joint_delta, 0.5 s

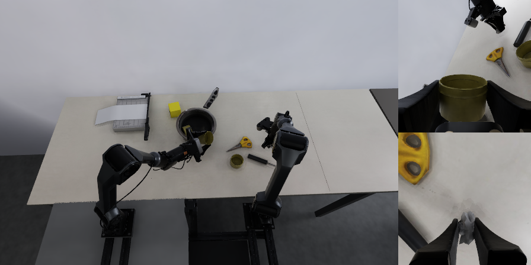R joints -17 115 -68 3 47 -59, 340 -425 38, 0 1 -100, 59 -81 -1, 21. L joints -45 113 -45 11 -50 42, 319 -87 153, 55 -80 -24, -66 -25 -71, 60. Camera -191 -31 1031, 53 -3 -85, -5 -100 0

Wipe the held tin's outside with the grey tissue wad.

R507522511493479491479 L500500500500500500461
